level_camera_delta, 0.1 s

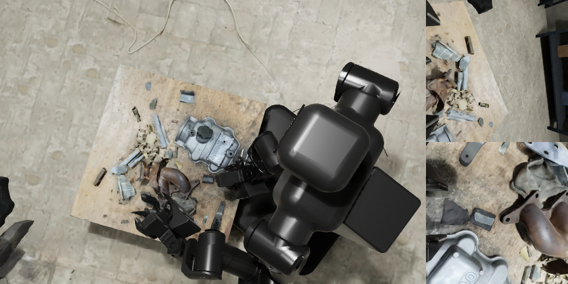R 65 1420 0, -47 88 -9, -21 -1 98, 56. L -204 1199 -83, -57 59 57, 72 2 70, 105. Camera 1472, 0 100 10, 100 0 0

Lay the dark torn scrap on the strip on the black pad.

R497507497500507499501
